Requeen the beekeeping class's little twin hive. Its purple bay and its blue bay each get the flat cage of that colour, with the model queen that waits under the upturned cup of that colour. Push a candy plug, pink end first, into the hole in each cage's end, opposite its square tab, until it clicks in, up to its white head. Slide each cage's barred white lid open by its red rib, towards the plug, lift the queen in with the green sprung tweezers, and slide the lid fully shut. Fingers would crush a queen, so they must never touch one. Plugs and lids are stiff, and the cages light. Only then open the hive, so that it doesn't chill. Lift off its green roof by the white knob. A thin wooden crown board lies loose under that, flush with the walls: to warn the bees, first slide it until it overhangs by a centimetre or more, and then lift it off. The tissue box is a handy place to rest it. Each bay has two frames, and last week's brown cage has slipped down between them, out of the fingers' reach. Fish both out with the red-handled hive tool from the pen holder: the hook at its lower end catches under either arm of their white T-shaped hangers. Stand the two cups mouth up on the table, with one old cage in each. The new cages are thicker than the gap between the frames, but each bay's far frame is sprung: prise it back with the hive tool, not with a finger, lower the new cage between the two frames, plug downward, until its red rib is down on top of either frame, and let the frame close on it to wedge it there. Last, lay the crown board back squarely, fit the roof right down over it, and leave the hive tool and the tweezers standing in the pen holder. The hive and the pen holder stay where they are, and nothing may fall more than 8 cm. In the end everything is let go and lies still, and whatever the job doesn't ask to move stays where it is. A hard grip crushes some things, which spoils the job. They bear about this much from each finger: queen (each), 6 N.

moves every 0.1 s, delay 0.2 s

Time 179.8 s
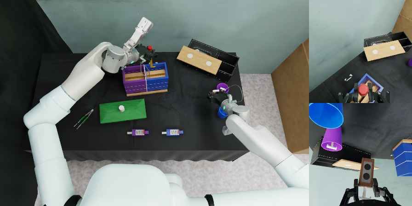C568 R575749355486570570402501480028e619683241 L497710396548564560578500437019e408681306

R533519486
R525515489
R513507495
R506503498
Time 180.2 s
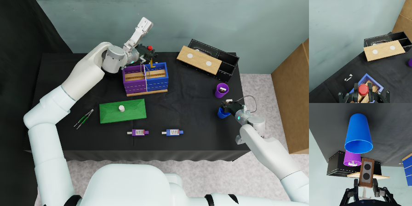C568 R588757348487570570402500481028e619685230 L497710396548564560578500437019e408681306

hold
hold
R501509500
R502519499
R501527498
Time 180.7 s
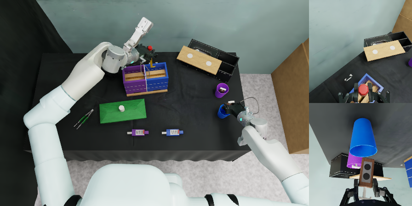C568 R590758348487570570402500482028e619685230 L497710396548564560578500437019e408681306

R501529499
R500527499
R500525498
R500520499
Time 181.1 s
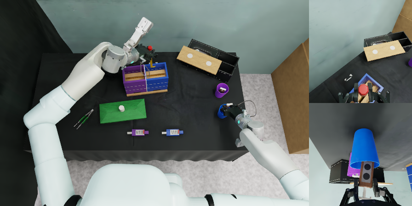C568 R590768348487570570402500482028e619684234 L497710396548564560578500437019e408681306

R500518499
R500510500
R499504499
R499500500500500500514
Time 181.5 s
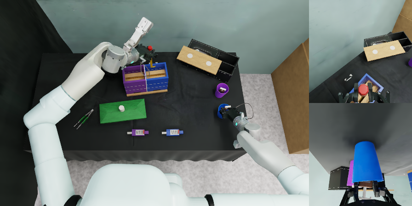C568 R590775348487571570402500482028e619684237 L497710396548564560578500437019e408681306

R499500500500500500506
hold
hold
hold
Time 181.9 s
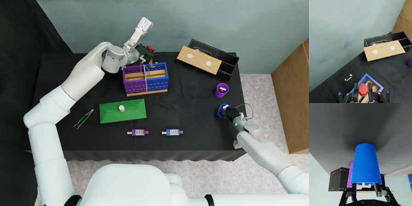C568 R590775348487571570402500482034e619684238 L497710396548564560578500437019e408681306

hold
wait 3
R501485495 L497501502
R502470490 L494503504
R494467490497505510500 L484504507500500499490
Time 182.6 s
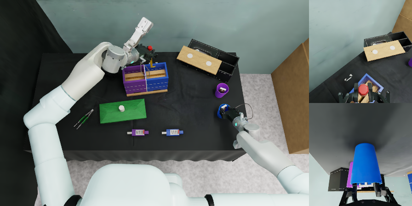C568 R590774346487572569402500481034e619684235 L498710395549564559577500437019e407681305

R484474490493510519500 L476504508
R476486490489512524500 L471514499501498487490
R473494490486514527500 L473523489503499475490
R472501490483515527500 L477536488501499482490
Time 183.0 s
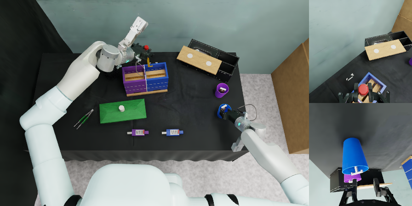C568 R584765341477575563403475495034e619685230 L492710397554558561577495436019e402684302

R473504491482515525500 L486537493499499493490
R473507490480515524500 L498529496
R472508488479515523500 L497529499
R472510488477515522500 L497518500
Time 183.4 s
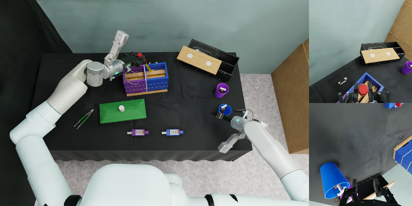C568 R571766336460577549422443527034e619684234 L486723394563548561575482436019e392693296

R472512488476515521500 L498508501
R473514489475515519500
R473515487474514518500
R472516487472514516500
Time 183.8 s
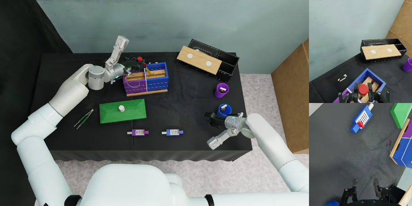C568 R559770331444576533453438562034e619684242 L486728394563548561575482437019e392695295

R473518487471514515500
R472520488470513513500
R473523487469513511500e490513531
R475520489473510509500e490516526
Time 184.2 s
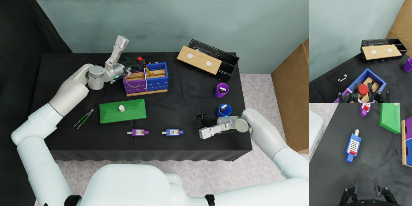C568 R547775326431571515482463591034e616685254 L486728394563548561575482437019e392695295

R478518489476509508500
R485515492482507505500
R490511496488505503500
R496506498494502502500
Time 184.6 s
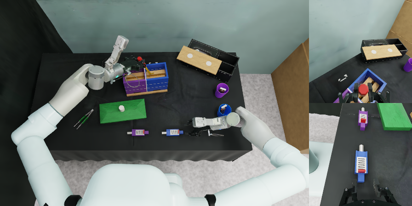C568 R537782322424565501497495600034e613689263 L486728394563548561575482437019e392695295

R500503499
R501501501
hold
hold
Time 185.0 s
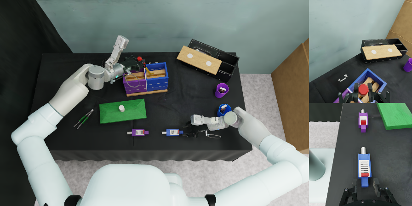C568 R536783321423564499499500600034e612690266 L486728394563548561575482437019e392695295

R500503501 L500503500
R498506500 L500505500
R497507499 L500507499
R498507499 L500508499
R498507500 L500508499
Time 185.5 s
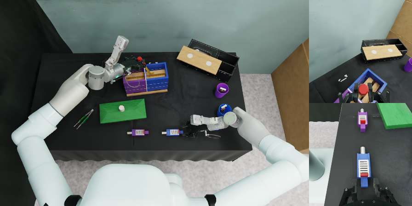C568 R535785321423564499499500600034e611691267 L486729394563548561575482437019e392695295

R498507500 L500507499
R497507500 L500507499
R497508500 L500508500
R498507499 L499508500
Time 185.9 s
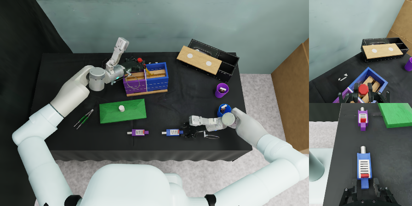C568 R534787322423564499499500600034e611692268 L486731394563548561575482437019e392696295

R498507499 L499508500
R499508500 L500508501
R499508500 L500508501
R500508499 L500505502
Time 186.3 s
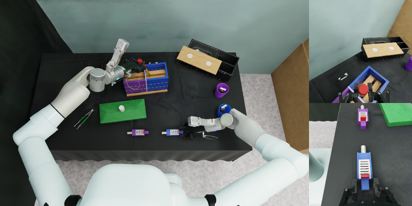C568 R533790322423564499499500600034e610693269 L486733394563548561575482437019e392697295

R500508499 L499503504
R500508500 L499502505
R500505500 L498501507
L498500508
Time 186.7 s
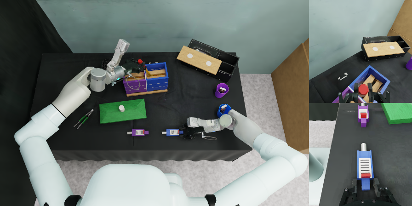C568 R533793322423564499499500600034e609694270 L486735395563548561575482436019e393697296

L498500507
R500501500500500499466 L498500507
R500501500500500499466 L497500508
R500500499500499500478 L497499507
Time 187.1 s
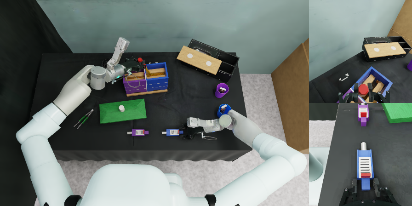C568 R533793322423564499499500600022e609695271 L486735398563548561575482436019e394697297

R500499500501499500485 L498499504
R500500501501500500485 L498499502
R500499501500500500485 L498499502
L498499502
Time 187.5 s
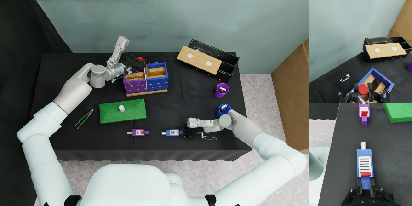C568 R533793322424564499498499600015e608695271 L485735399563548561575481436019e395697297

L498499502
L498499502
L499500501
hold
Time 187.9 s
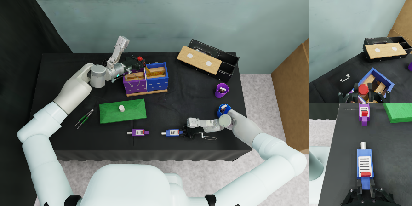C568 R533793321424565499498500600015e609693270 L485735399563548561575482436019e395697297

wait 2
R499476503502500499490
R498452506505499499490
R491437521516494496490
R487436533524490492490
R481435539528487490490
R481437541529487489490
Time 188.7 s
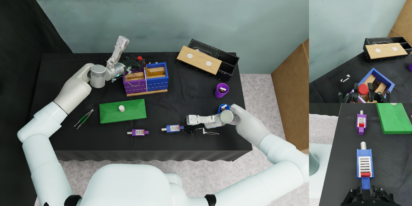C568 R531774328429570505490483598015e612687266 L485735399563548561575482437019e395697297

R480441543530485486490
R479444544531483484490e491489517
R477449544530482482490e486489524
R477454544528482481490
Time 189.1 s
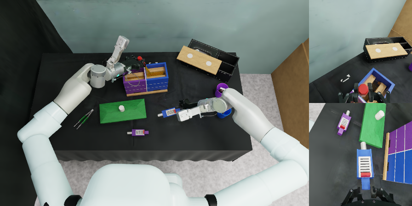C568 R525752345442578522464450579015e610680269 L485735399563548561575482437019e395697297

R477460544526481479490
R478462546525481478490
R478468545524481476490
R478472544522481474490
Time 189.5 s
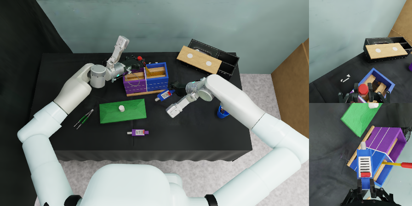C568 R518736363458582539431443544015e602673281 L485735399563548561575482437019e395697297

R479482543519482472490
R479487544518482471490
R479496543516482470490e449491529
R479502544515482469490e446496527
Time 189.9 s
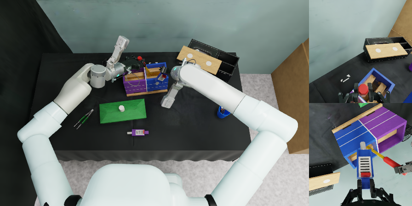C568 R510728381478581555405468508015e586666293 L485735399563548561575482437019e395697297

R483514531509488479490
R489522518505494489490
R498526510502498495490
R499527505
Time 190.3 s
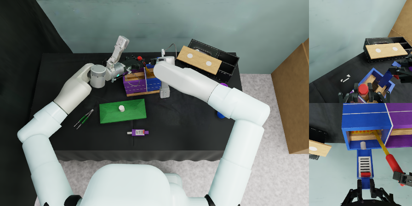C568 R504731394491576564401499488015e570665301 L485735399563548561575482437019e395697297

R500516502
R500507500
hold
hold
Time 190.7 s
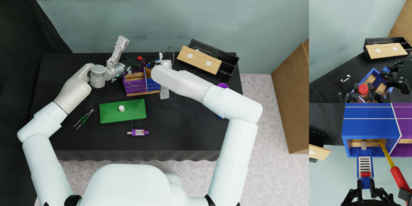C568 R504738396492576564401500488015e568668303 L485735399563548561575482437019e395697297

hold
R500503500
R500506499500500501490
R500507498
R501508498
R501508499
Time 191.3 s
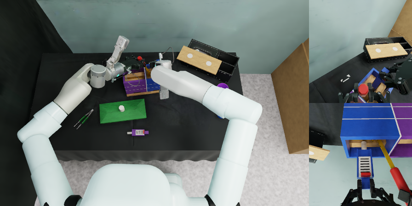C568 R504739396492576565401499488015e568668303 L485735399563548561575482437019e395697297

R501508499
R501508499
R501508499
R501507499
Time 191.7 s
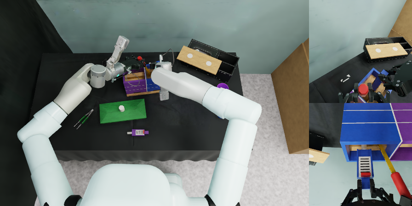C568 R504741395492576565401499488015e568669303 L485735399563548561575482437019e395697297

R500507499
R500508500
R500508500
R501508500
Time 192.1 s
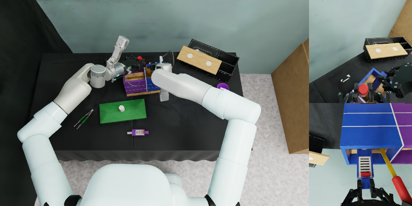C568 R504744395492576564401499488015e568671304 L485735399563548561575482437019e395697297

R500508500
R500507499
R500507499
R501508500
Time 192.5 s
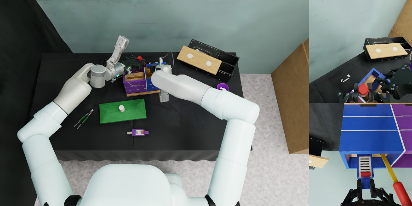C568 R504747395492576564401499488015e568672304 L485735399563548561575482437019e395697297

R500508499
R501507500
R500508500
R501507500
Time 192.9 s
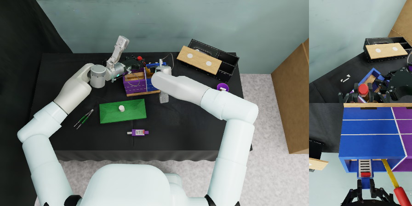C568 R504749395492576564401499488015e567673304 L485735399563548561575482437019e395697297

R500508499
R500508500
R500508500
R501507500
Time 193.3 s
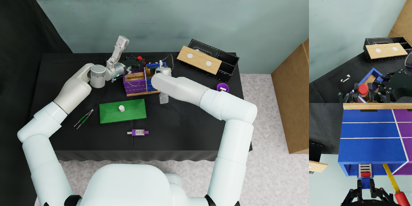C568 R504752395492576564401499488015e567674304 L485735399563548561575482437019e395697297

R501507500
R501507499
R500508499
R500508499
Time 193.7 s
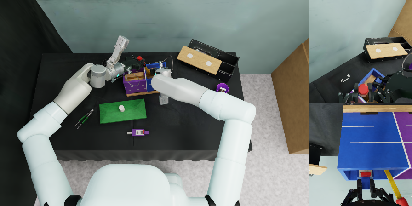C568 R504754395492576564401499488015e567676305 L485735399563548561575482437019e395697297

R500507499
R501507500
R501508500
R501508499
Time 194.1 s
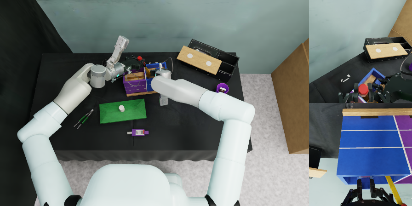C568 R504757395492576564401499488015e566677305 L485735399563548561575482437019e395697297

R500507498
R500507499
R500507499
R501508499
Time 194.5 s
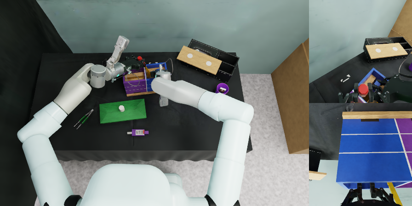C568 R504759395492576564401499488015e566678305 L485735399563548561575482437019e395697297

R500508499
R500507499
R500505499
R500500500
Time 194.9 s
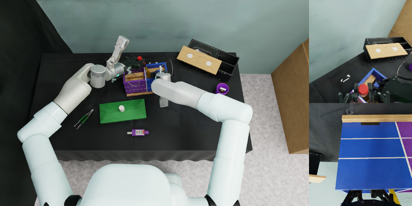C568 R504761395492576565401499488015e566679305 L485735399563548561575482437019e395697297

hold
hold
hold
hold
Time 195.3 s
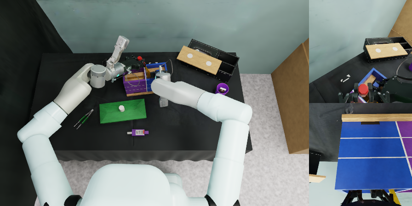C568 R504761395492576565401500488015e565679305 L485735399563548561575482437019e395697297

L500499498
L500499496
L501499495
L501499494
L501499494
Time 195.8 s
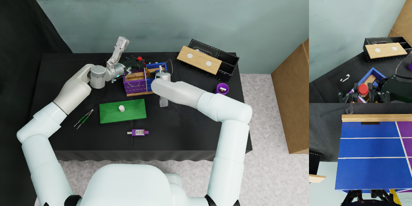C568 R504761395492576565401499488016e565679305 L485735398563548561575482437019e394697297

L501499494
L503500493
L503500493
L502500495
